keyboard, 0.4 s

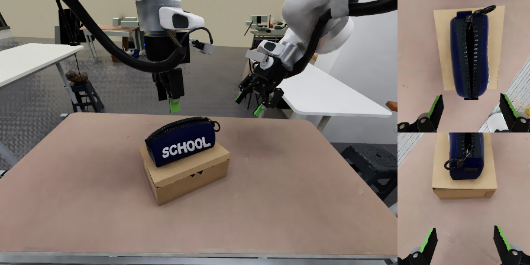R 171 291 508, -54 79 -30, -48 0 87, 87. L -70 228 400, 5 99 -10, 48 -12 -87, 87. Camera 484, 3 62 78, 100 -4 0

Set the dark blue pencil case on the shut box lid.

L> d1 f1
